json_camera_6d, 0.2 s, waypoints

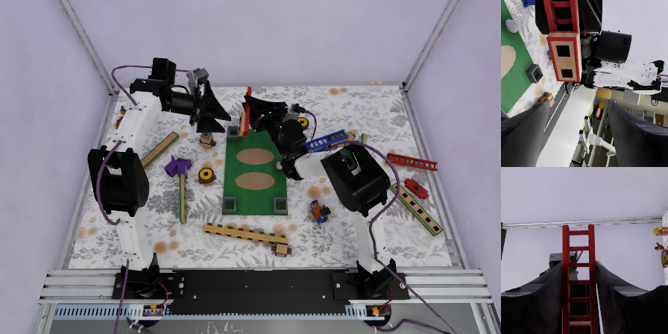R -5 -195 959, -44 -85 30, -23 43 87, 31. L -74 -124 884, 95 12 30, 33 -36 -88, 63. Camera 944, -1 -51 -86
{"right": {"position": [-0.005, -0.195, 0.959], "rotation": [0.866, -0.317, 0.387, -0.234, 0.428, 0.873], "gripper": 0.031}, "left": {"position": [-0.074, -0.124, 0.884], "rotation": [-0.007, -0.927, 0.374, 0.326, -0.356, -0.876], "gripper": 0.063}}

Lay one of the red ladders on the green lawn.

{"right": {"position": [-0.011, -0.202, 0.935], "rotation": [0.824, -0.356, 0.441, -0.307, 0.373, 0.876], "gripper": 0.000}, "left": {"position": [-0.072, -0.123, 0.881], "rotation": [0.005, -0.925, 0.381, 0.317, -0.360, -0.877], "gripper": 0.064}}
